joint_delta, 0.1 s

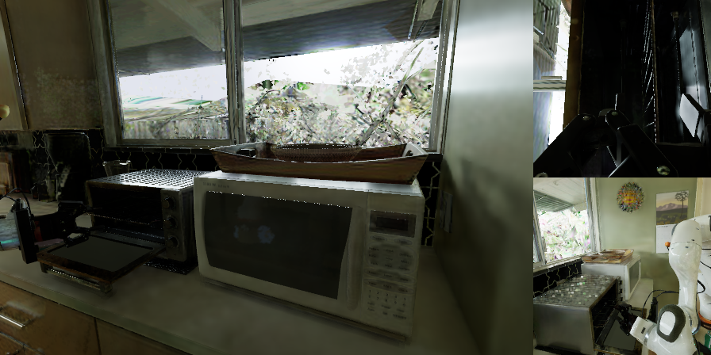R joints 22 14 40 -140 -96 82 61, 449 261 156, 88 -47 0, 1 1 -100, 55. Camera 33 -579 428, 85 48 -19, 49 -87 -2

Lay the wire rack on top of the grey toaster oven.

R481503484492475517499501
